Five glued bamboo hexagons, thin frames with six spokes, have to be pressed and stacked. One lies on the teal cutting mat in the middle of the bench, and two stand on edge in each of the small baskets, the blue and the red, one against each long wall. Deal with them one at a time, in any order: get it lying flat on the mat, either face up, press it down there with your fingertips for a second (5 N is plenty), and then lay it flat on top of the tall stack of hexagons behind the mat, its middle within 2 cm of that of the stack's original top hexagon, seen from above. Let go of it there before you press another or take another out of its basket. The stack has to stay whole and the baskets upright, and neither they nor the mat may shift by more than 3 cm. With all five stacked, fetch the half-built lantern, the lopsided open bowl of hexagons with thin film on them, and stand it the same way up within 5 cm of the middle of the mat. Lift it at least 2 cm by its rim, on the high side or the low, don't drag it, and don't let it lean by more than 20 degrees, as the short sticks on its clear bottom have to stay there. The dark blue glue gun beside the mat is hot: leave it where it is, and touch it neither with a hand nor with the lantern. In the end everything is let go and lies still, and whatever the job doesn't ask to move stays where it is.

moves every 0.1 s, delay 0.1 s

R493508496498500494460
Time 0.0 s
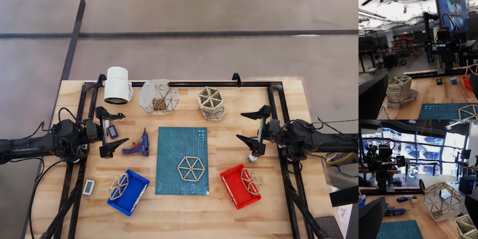C566 R554705336404487526528486595080 L456703337598487517519516403080

R486516491497499487460
R482521488496499483460
R480524487496499481460
R479524487495499481464
R479524487495499481479
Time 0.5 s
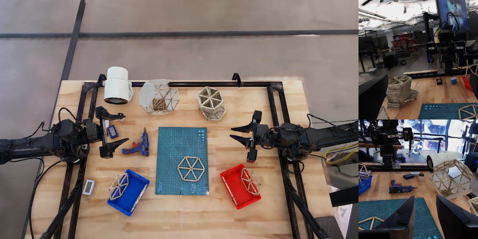C566 R546715331404515525523485596003 L456703337598487517519516403080

R479524487495499481500
R480525487496499481500
R480524487496499481500
R480524486495499481500
R480524486495499481500
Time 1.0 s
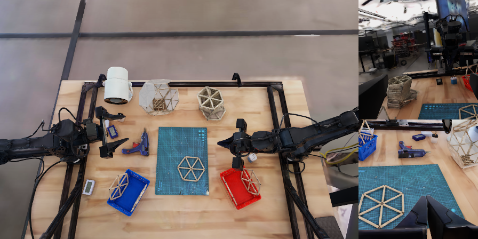C566 R536729324415549521516486598000 L456703337598487517519516403080

R480524486495499481500
R480524486495499481500
R480523486495499481500
R481524486495499480500
R482523487495499481500
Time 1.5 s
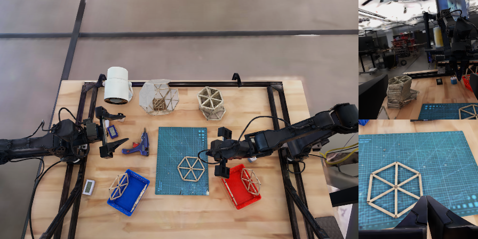C566 R526741317436575515511490599000 L456703337598487517519516403080

R489515492497499488500
R490513494498499490500
R490514493498500489500
R490513492497500489500
R493509495498500493500
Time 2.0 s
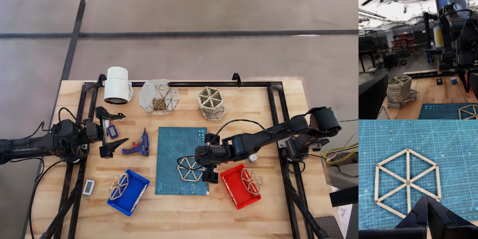C566 R521748313453588510509494599000 L456703337598487517519516403080

R494508496498499494500
R495507496499500494500
R496506497499500495500
R497505497499500496500
R497504498499500497500
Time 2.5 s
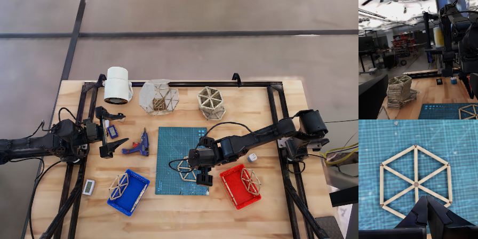C566 R518751311460591508508495600000 L456703337598487517519516403080

R498504498499499497500
R498504498499499497500
R498504498499500497500
R498503498
hold
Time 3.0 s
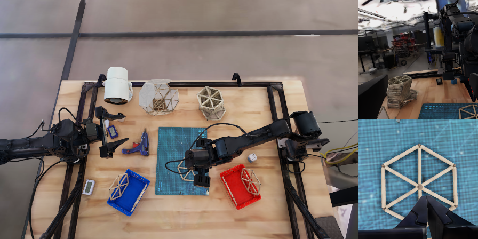C566 R517753310465593507507496600000 L456703337598487517519516403080

hold
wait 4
R496508500
R492515500
R491515499
R494512499
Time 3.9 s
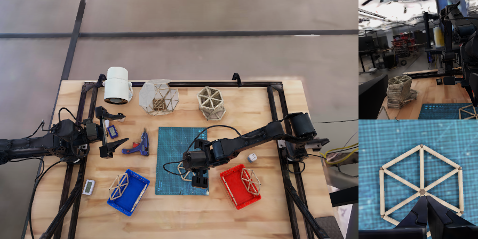C566 R515758310465593507508496600000 L456703337598487517519516403080

R496510499
R498510500
R499506500
R500506500
R500506500
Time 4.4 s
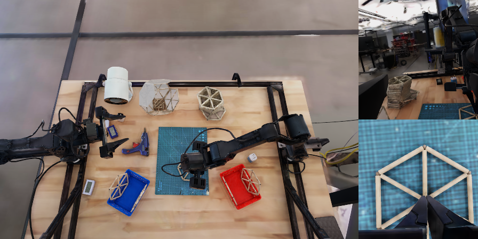C566 R514762310465593507508496600000 L456703337598487517519516403080

R500506499
R500505500
R501505500
R501506500
R501505500
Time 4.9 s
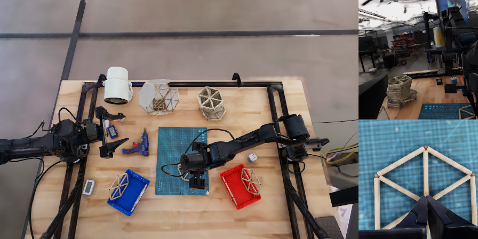C566 R513763310464593506508496600000 L456703337598487517519516403080

R502505500
R502504500
R503505500
R503505500
R503505501
R503505500
R502504500
R502504500
R502504500
R502504500
R503505500
R503505500
R503505500
R502504501
R507496500500500498522 L501504491496497503460
R511487499500500498522 L502507482491494506460
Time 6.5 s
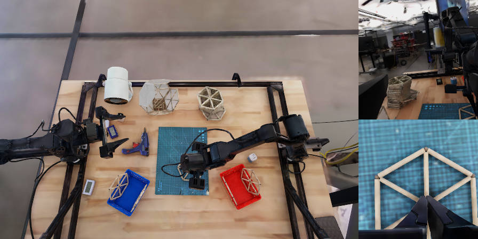C566 R513763310463593506508496600004 L456703335598488516518515403068

R518492499500500498516 L501510476488490508467
R521498498 L501511474486489509486
R515508499 L502511472486490509495
R505511499 L502510474486489508500
R500508500 L502511472487490509500
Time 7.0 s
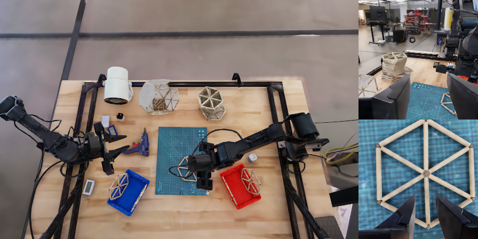C566 R521763309466594506507496600020 L457708323594509534534497406035

R500504500 L502511472487490509500
R500501500500500500479 L502511473487490509500
R500500500500500500479 L502511472486490508500
R501486503500501500490 L502512473487490508500
R502471506500502500500 L501511474487491508500
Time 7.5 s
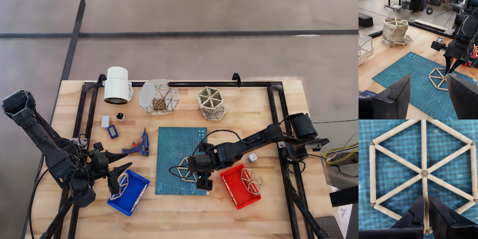C566 R521762309466594506508496600004 L458715309583533545552484416035

R501473506 L501507482491494506500
R503478512500502501500 L501506485493495505500
R506476520 L501507483493494505500
R507472524500502500496 L501508480491493506500
R504483514 L500504489494496504500
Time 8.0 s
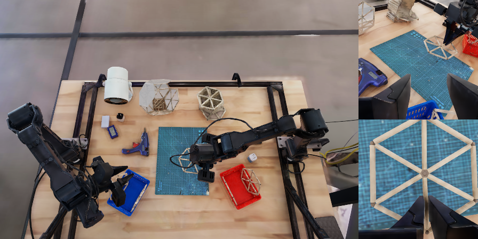C566 R523749317466594508512496599004 L458720300573548549564478426035

R504483514500502500496 L501504488495496504500
R506477518 L501507484493495505500
R507471525500503501496 L501507480491494506500
R508473526 L501508481491494506500
R508475526500502500496 L501508481491494506500
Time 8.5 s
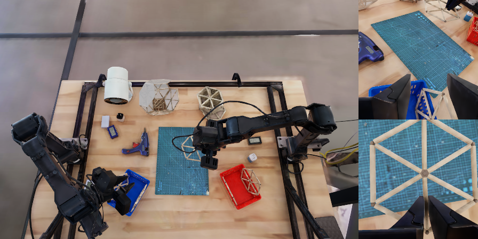C566 R525739325466594509515496599004 L458723293565559548571475434035

R508475527500502500496 L501508481491493506500
R509478529500503500496 L501507482492494506500
R509482531 L501507483492494505500
R510484531500502500496 L501506483492494505500
R510487532500503500496 L500505486494495504500
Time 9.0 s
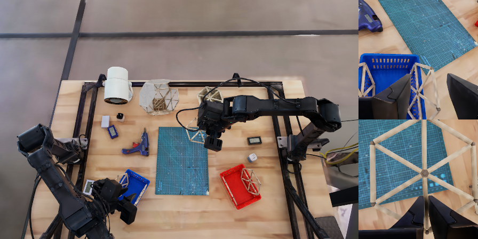C566 R530728340466594509519497598004 L458727283553572545580474446035

R511491534500503500496 L500504490495497503500
R511493535500502500496 L500504492496497503500
R511496535500502500496 L500502495498499502500
R510498533 L500501498
R509500529500502500496
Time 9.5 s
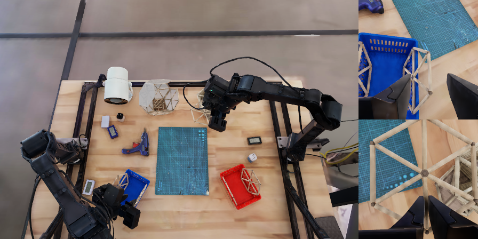C566 R536724359467594510524498597004 L458729279547577543584474453035

R506500523
R505501518
R504500515500501500496
R504500513
R503500510
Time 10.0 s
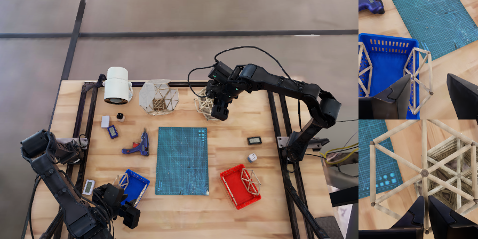C566 R538724368467594511527498596004 L458729279547577543584475453035

R503501508
R502500506
R501499506
R501500505500501500496
R501500505
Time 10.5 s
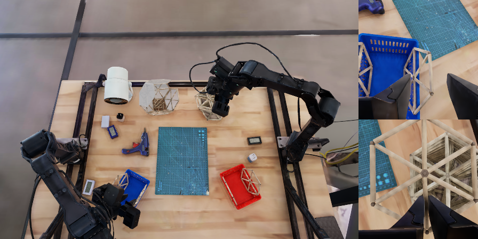C566 R539725371467594511527498596004 L458729279547577543584475452035

R502500505
R501500504
hold
hold
hold
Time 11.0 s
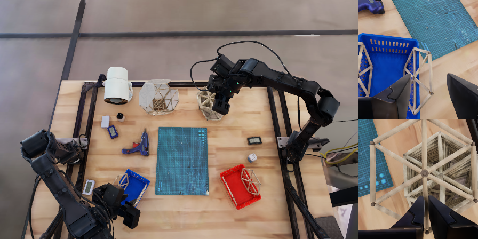C566 R540725373467594511527498596004 L458729279547577543584475452035

hold
R502508507 L509510504
R503516514 L518520508
R505520516 L517523507
R504518514 L512521503
R502514508 L506517500
R502512504 L504514499
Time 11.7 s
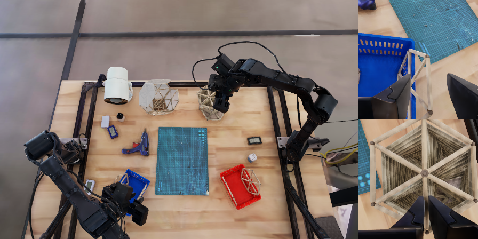C566 R542733379467594511527498596004 L464738282547577543584475453035

R501507501 L502508498
R500503500 L501503499
R501503500500500500514
R501503500500500500512
R503496499500500500509 L500500501500499500465
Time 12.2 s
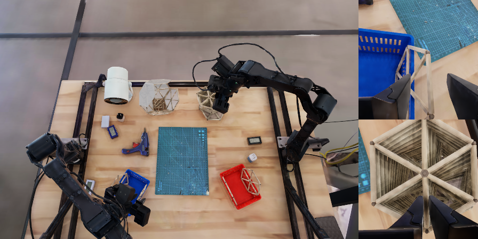C566 R542735379467594511527498596014 L465740281547577543584475452035

R504489498 L500501501500499500465
R504487499 L500500500500500500478
R503490499
R502493500
R502494499
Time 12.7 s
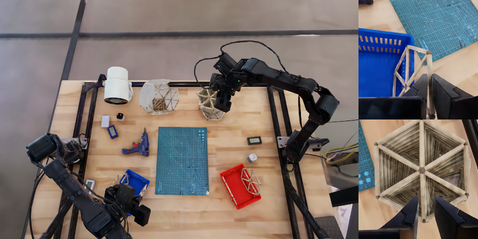C566 R543730378467594511527498596014 L465740281547577543584475453004

R502494499
R502495500
R502496500
R502495499
R502497499
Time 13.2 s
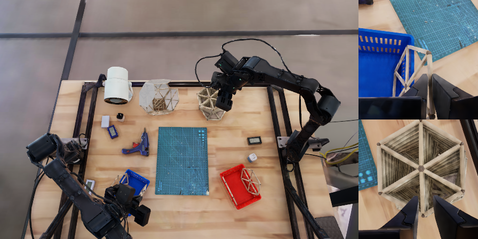C566 R544728378467594511527498596014 L465740281547577543584475453004

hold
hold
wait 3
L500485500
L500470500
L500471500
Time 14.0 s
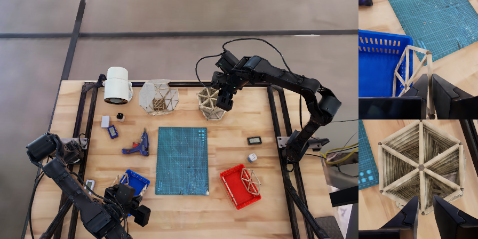C566 R544728378467594511527498596014 L465735281547577543584475453004

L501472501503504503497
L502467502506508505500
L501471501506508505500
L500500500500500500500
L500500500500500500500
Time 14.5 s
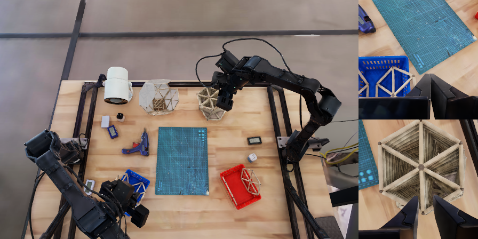C566 R544728378467594511527498596014 L465724282547577544582482445000

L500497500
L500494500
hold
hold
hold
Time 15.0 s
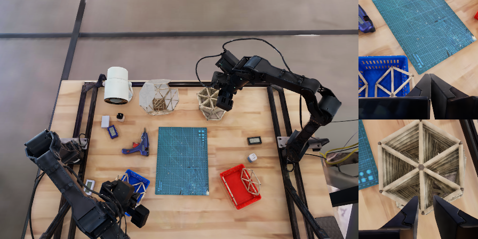C566 R544728378467594511527498596014 L466723282547577544581482445000

L497512496498499504526
L495521494496498506526
L494523493496497507519
L497513497498498504500
L498510497498499503500
L498511497498499503500
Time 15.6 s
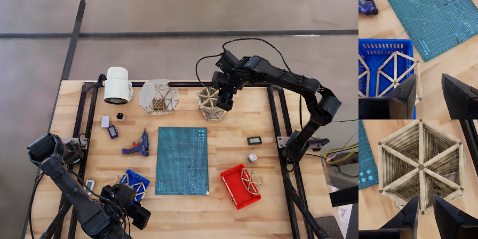C566 R544728378467594511527498596014 L463731279539582542584486448024

L497512497498499503500
L498509497499499503500
L498507498499499502500
L499506498
L499506498499499502500
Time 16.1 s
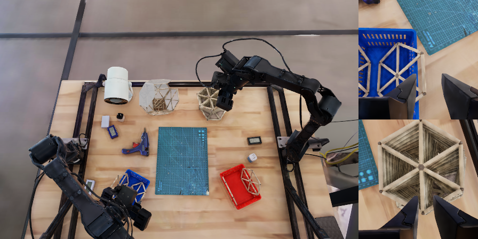C566 R544728378467594511527498596014 L462736278535585541586489450024

L499505498
L499505498499499502500
L499505499
L499503499
hold
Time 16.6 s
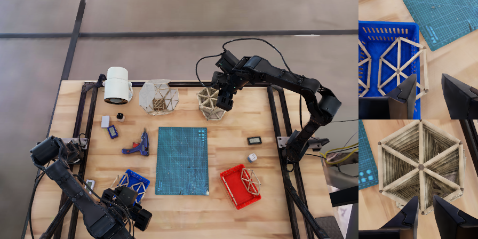C566 R544728378467594511527498596014 L462738278532586540587491451024

hold
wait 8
L504507504501500503500
L508514508502500505500
L508516509503500506500
L504509505502500504500
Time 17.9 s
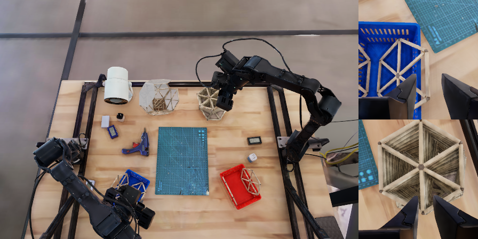C566 R544728378467594511527498596014 L464742280527587542587496452024

L502508501
L501508501
L501510502501500501500
L502507501
L501506501
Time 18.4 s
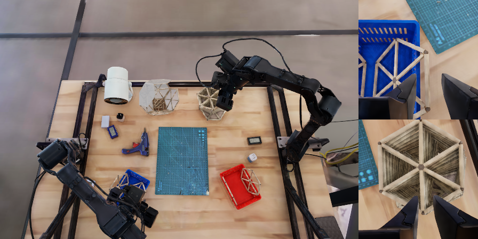C566 R544728378467594511527498596014 L465746281526587543587498452024

L501505500
L500506500
L500506500
L500505500
L500503500
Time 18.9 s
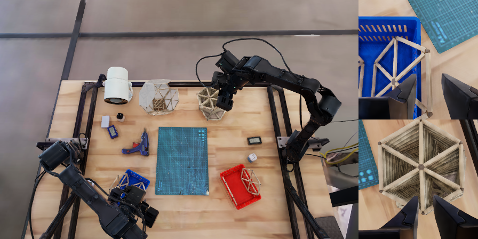C566 R544728378467594511527498596014 L465748281525587543587498452024

hold
L500500501501500501475
L500500501501500501475
L500500500500500500486
hold
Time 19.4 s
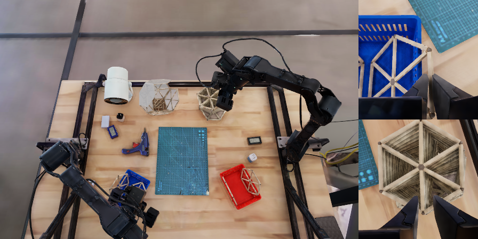C566 R544728378467594511527498596014 L465749281525586544587499452004

hold
hold
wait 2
L500485499
L500470500
L500472500
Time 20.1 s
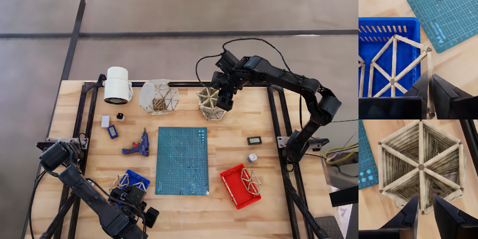C566 R544728378467594511527498596014 L465745281525587543587499452004

L500473501501504501497
L500468500502508502497
L501462500503510502497
L509469509504514503497
L518476516504517503497
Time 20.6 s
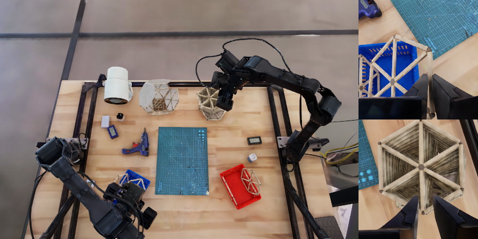C566 R544728378467594511527498596014 L466729281527586543582503442004

R501501487499504501520 L522490522504515503497
R502501473498507502520 L522502521504511502497
R502501464497509502512 L522509520503509502497
R502501463498509502500 L522509520503509502497
R502501477499506501500 L513505512502506501497
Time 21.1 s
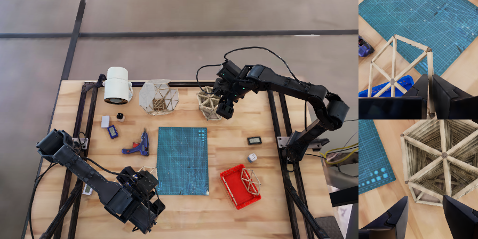C566 R545727366466593513537501593034 L478728292533585540565510425004

R502501478498506501500 L512506511501506501497
R502501471498508502500 L515509514502507502497
R501501474498507502500 L512508513502505502497
R502501475498507502500 L512508512502506501497
R503501470498508501500 L515510514502507501497
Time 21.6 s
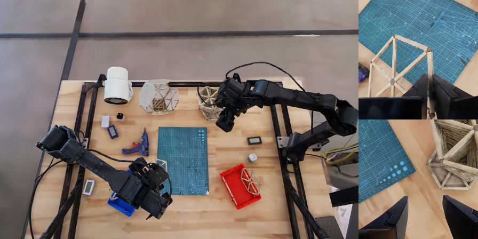C566 R545727355465592515547503588034 L484731297535585539558514419004

R501501475498507501500 L513508513501506502497
R502500475499507501500 L513508512501505502497
R503500469498508502500 L515511514502507501497
R502501475498507502500 L512510512502506501497
R502502476498507501500 L512510512502506502497
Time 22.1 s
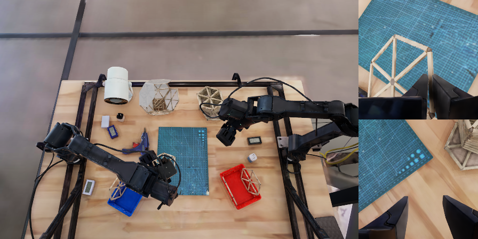C566 R546727340465592518559508580034 L492735304538585537546517413004

R502501470498508502500 L515512513502507502497
R502500475499507502500 L512510512501505502497
R502500476499507502500 L512510512501506501497
R502501469498508501500 L515512513502507501497
R502501474498507501500 L512511511502506501497
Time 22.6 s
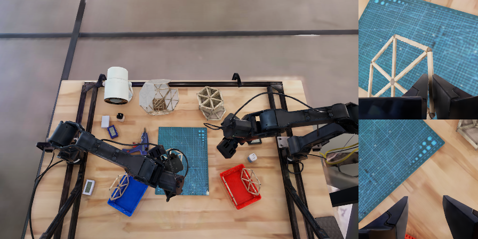C566 R546727326464591520568511573034 L499741310539585534536520409004

R502501476498507501500 L511510511502505502497
R502501470498508502500 L513513512502506502497
R502500474498507502500 L511510510501505501497
R501500475499507502500 L511510510501506501497
R502501469499507502500 L513512512501506501497
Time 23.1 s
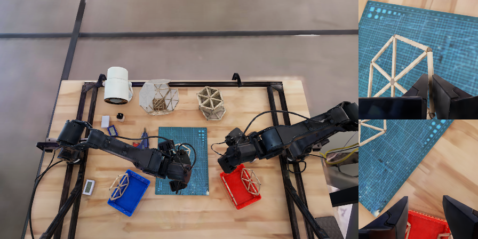C566 R547728314464590523575514564034 L504746315541585532528522407004

R502500475498507502500 L510511510501505501497
R502500475498507502500 L507516504501503501497
R501501470498508502500 L507523501500503501497
R502501475498506501500 L505519501
R502500476498507501500 L503516496494501499497
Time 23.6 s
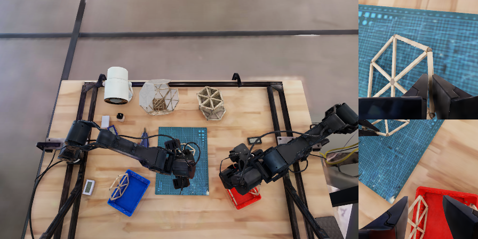C566 R547728300463590525583519553034 L509754318541586530520524405004

R502501469498508502500 L502517492488500497497
R501501475498507502500 L501515493490500498497
R501500481499505501500 L500512494491500499496
R501500479499505501500 L500512493489500498496
R502501478498506501500 L499514494491500499496
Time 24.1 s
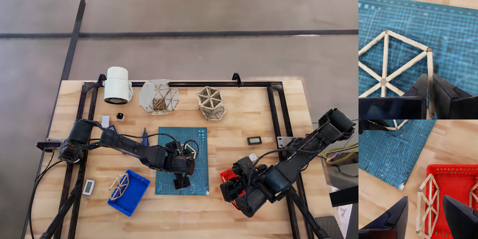C566 R548728288464589527587522544034 L509760315545588517522507403004

R501500482498506501500 L500513496495500500496
R501500486499504501500 L499508498499501500514
R500500488500503501500 L499505499500500500510
R500500494 L498502500500500501507
R500501498 L499499498
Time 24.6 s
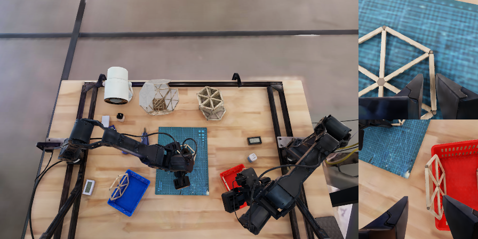C566 R548728281464589529589524538034 L510763315546588513523503403012

L500496500500501498500
L499494502501500496500
L499493502501500495500
L499496502501500497500
L499497501500500497500
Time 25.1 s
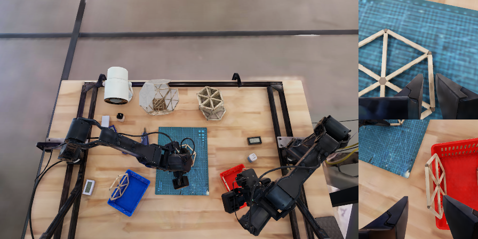C566 R548728281464589529589524538034 L509761315550585513522502402012

L500496502500500497500
L500496502501500497500
L499496503501500497500
L499496503501500497500
L499497501
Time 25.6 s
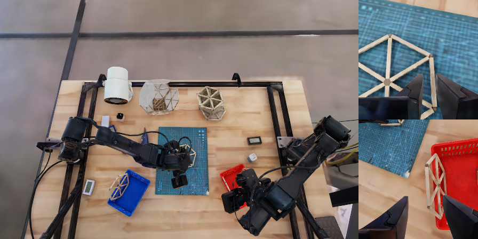C566 R548728281464589529589524538034 L509759316555582513522502402012

hold
hold
hold
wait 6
L499500512500500498487
L497500522501499497487
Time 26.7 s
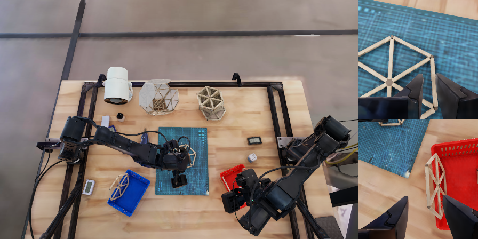C566 R548728281464589529589524538034 L509758316556582514522502402009

L497500524501499497495
L498499512
L499503508500500498500
L499506508
L498507509
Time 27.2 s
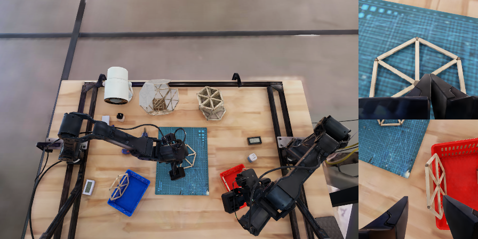C566 R548728281464589529589524538034 L508759325559579515523502403000

L499505506
L499506502
L500506500
L500506500
L501505499
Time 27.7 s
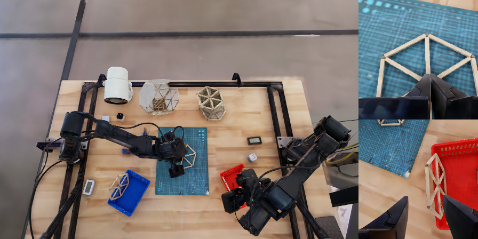C566 R548728281464589529589524538034 L508762327559579515523501403000

L500506499
L500506499
L498507500
L498505500
L498506500
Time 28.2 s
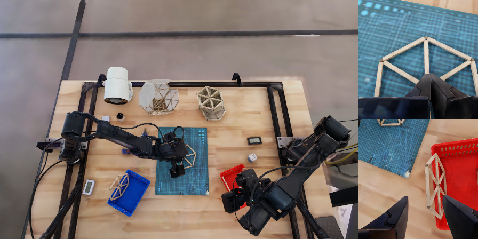C566 R548728281464589529589524538034 L509762327561578515523501403000

L498505500
L498505500
L497505499
L498505499
L498505500
L498505500
L498505500
L498504500
L498504500
L498505500
L498505500
L498505500
L494496499500500500522
L490487498500500500522
L481494496500500502516
L479499494
L485508496
